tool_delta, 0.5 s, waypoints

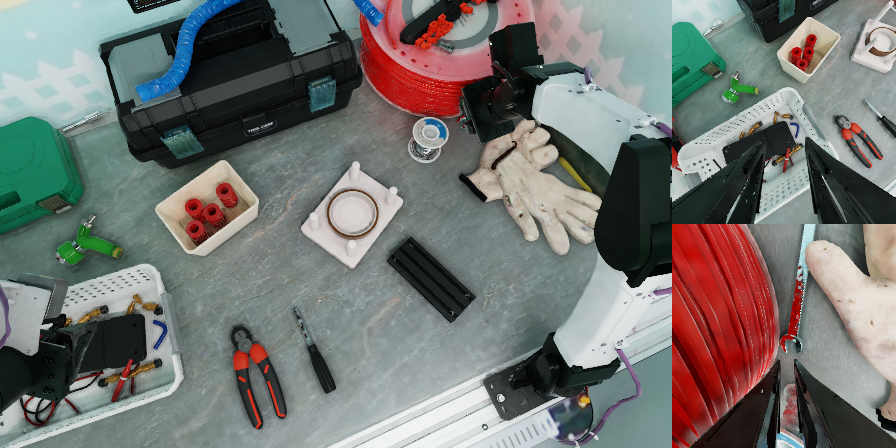R 252 713 456, -14 92 38, 37 40 -84, 15. L -325 552 52, 12 82 56, 98 0 -21, 40. Camera 753, 0 95 32, 100 0 0

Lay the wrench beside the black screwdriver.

R499517525493498503501 L500500500500500500501
